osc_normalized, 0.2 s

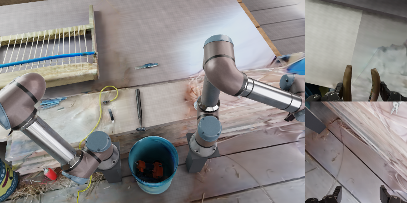R 31 -728 288, 0 0 -100, 73 -69 0, 68. L 313 858 106, 0 0 -100, 30 -95 0, 67. Camera -491 78 1363, 55 -7 -83, -13 -99 0

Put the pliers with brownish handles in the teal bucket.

[0.000, 0.000, 0.000, 0.000, 0.000, 0.000, -0.55, 0.000, 0.000, 0.075, 0.000, 0.000, 0.000, 0.37]
